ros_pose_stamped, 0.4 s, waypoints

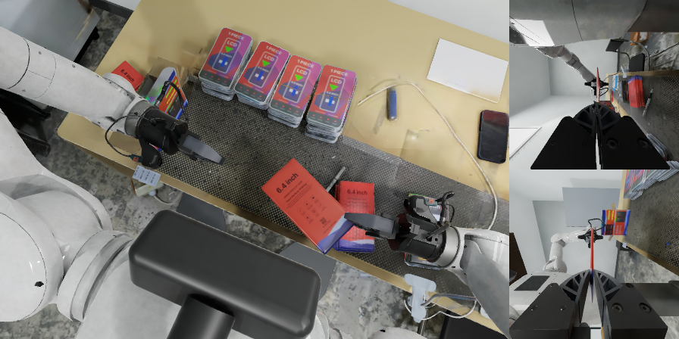R 206 -164 255, -10 100 1, 1 1 -100, 6. L 216 117 268, -9 -100 0, -1 0 -100, 0. Camera 91 -11 871, 22 9 -97, 39 -92 0
right_pose: {position: {x: 0.2061, y: -0.1640, z: 0.2551}, orientation: {x: -0.704, y: -0.037, z: 0.032, w: 0.708}}
right_gripper: {position: 0.0060}
left_pose: {position: {x: 0.2157, y: 0.1169, z: 0.2682}, orientation: {x: -0.028, y: -0.708, z: 0.705, w: 0.036}}
left_gripper: {position: 0.0000}

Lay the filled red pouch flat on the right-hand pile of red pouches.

right_pose: {position: {x: 0.1910, y: -0.1962, z: 0.2254}, orientation: {x: -0.702, y: 0.106, z: -0.105, w: 0.697}}
right_gripper: {position: 0.0000}
left_pose: {position: {x: 0.2217, y: 0.1455, z: 0.2750}, orientation: {x: -0.023, y: -0.707, z: 0.706, w: 0.029}}
